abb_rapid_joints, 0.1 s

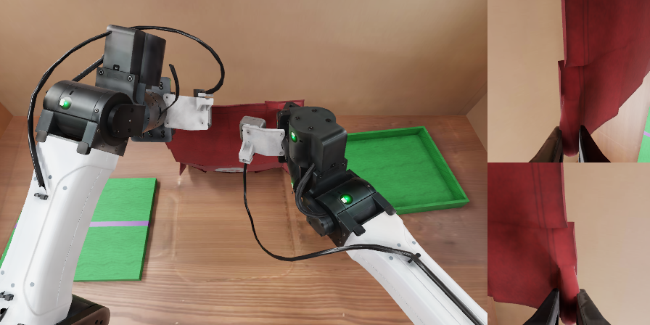R joints 30 86 81 -9 25 -86, 448 -83 375, 97 6 -23, 23 5 97, 11. L joints -20 109 135 -72 -16 79, 450 154 382, 72 3 -69, -69 3 -72, 11. Camera 62 5 783, 55 0 -83, -1 -100 0
T_ROB_R: MoveAbsJ [30.3,85.8,80.6,-9.1,25.0,-85.5], vmax, fine, tool0;
T_ROB_R: g_MoveTo 10.5;
T_ROB_L: MoveAbsJ [-20.0,108.5,134.8,-72.3,-15.9,79.3], vmax, fine, tool0;
T_ROB_L: g_MoveTo 10.6;

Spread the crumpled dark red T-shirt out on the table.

T_ROB_R: MoveAbsJ [37.0,76.8,66.0,-16.2,31.1,-74.7], vmax, fine, tool0;
T_ROB_R: g_MoveTo 0.0;
T_ROB_L: MoveAbsJ [-21.7,103.3,121.8,-82.8,-11.1,71.4], vmax, fine, tool0;
T_ROB_L: g_MoveTo 0.0;
